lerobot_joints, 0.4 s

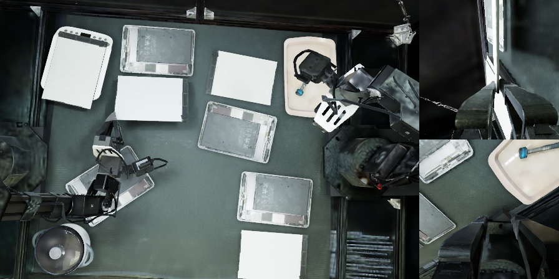R joints -41 -29 42 1 76 0, 125 -319 164, 0 -1 -100, 76 -65 0, 26. L joints -20 24 45 70 78 -68, 115 189 73, 95 -10 -30, -29 5 -95, 3. Camera 6 -12 840, 7 -6 -100, 0 -100 6
{"right_j1.pos": -41.5, "right_j2.pos": -28.6, "right_j3.pos": 41.9, "right_j4.pos": 0.9, "right_j5.pos": 75.9, "right_j6.pos": -0.5, "right_grip.pos": 43, "left_j1.pos": -20.2, "left_j2.pos": 23.9, "left_j3.pos": 45.3, "left_j4.pos": 70.2, "left_j5.pos": 78.4, "left_j6.pos": -68.2, "left_grip.pos": 6}

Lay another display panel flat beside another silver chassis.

{"right_j1.pos": -41.5, "right_j2.pos": -28.6, "right_j3.pos": 41.9, "right_j4.pos": 0.9, "right_j5.pos": 75.9, "right_j6.pos": -0.5, "right_grip.pos": 44, "left_j1.pos": -17.2, "left_j2.pos": 20.7, "left_j3.pos": 45.3, "left_j4.pos": 67.8, "left_j5.pos": 67.7, "left_j6.pos": -63.8, "left_grip.pos": 0}
